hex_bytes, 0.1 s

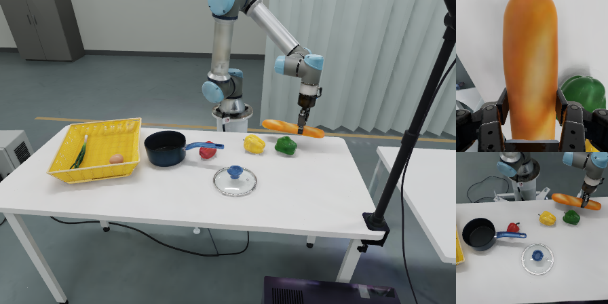R 331 637 1131, -5 99 -10, -41 -11 -91, 52. Camera 720, 0 56 83, 100 0 0

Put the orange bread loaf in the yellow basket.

7E281C78B800800800DD8
